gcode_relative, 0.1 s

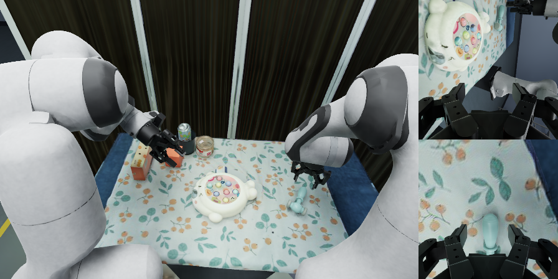R 451 -334 67, -3 -1 -100, -50 -86 2, 59. L 429 157 205, -42 -78 -47, -9 -48 87, 68. Camera -134 37 822, 73 1 -68, 3 -100 1

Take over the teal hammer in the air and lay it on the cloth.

T1 G91 G1 X-0.2 Y-0.1 Z2.7 A0.0 B0.0 C0.0 S59.7
T2 G91 G1 X0.0 Y0.0 Z0.0 A0.0 B0.0 C0.0 S67.7
